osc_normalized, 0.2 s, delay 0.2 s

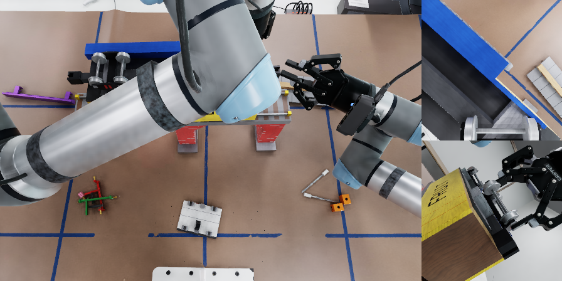R 541 -194 299, 45 89 3, 44 -25 86, 24. L 512 -73 349, 0 0 -100, 68 -73 0, 77. Camera 188 -17 806, 35 -1 -94, -1 -100 1

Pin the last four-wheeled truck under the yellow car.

[0.000, 0.000, 0.000, 0.000, 0.000, 0.000, 0.46, 0.000, 0.000, 0.000, 0.000, -0.001, 0.015, 0.17]
